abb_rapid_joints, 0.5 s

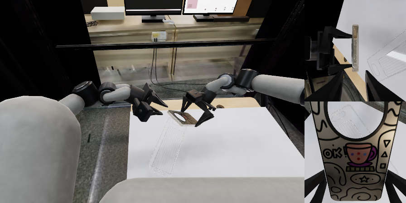R joints -48 47 -60 -87 11 -18 -77, 439 -93 188, -37 53 -77, 82 57 0, 79. L joints -12 55 -22 -122 -15 -43 -55, 412 22 272, -3 -83 -55, -37 52 -77, 30. Torso joints 520. Base. Camera 64 59 665, 70 0 -72, 0 -100 0
T_ROB_R: MoveAbsJ [-48.1,47.2,-59.8,-86.6,11.0,-17.6,-76.5], vmax, fine, tool0;
T_ROB_R: g_MoveTo 79.2;
T_ROB_L: MoveAbsJ [-11.8,55.0,-22.0,-122.4,-14.7,-43.0,-54.5], vmax, fine, tool0;
T_ROB_L: g_MoveTo 30.3;
Set_torso [520.0];
Set_base [0.0,0.0,0.0];

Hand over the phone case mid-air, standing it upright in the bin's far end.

T_ROB_R: g_MoveTo 72.2;
T_ROB_L: MoveAbsJ [-11.6,52.6,-23.0,-121.9,-16.8,-42.1,-54.5], vmax, fine, tool0;
T_ROB_L: g_MoveTo 29.9;
Set_base [-0.2,-0.2,0.0];
